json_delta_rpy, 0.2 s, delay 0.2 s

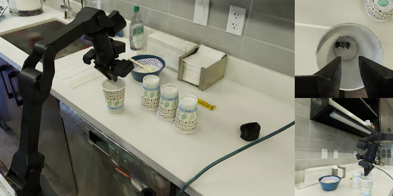R 391 97 140, 24 5 -97, 24 -97 1, 19. Camera -76 -648 659, 53 63 -57, 76 -64 0

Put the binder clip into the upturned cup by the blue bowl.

{"arm": {"position": {"x": -3.8, "y": -0.4, "z": 11.6}, "rotation": {"roll": 0.3, "pitch": -1.0, "yaw": 0.0}}}
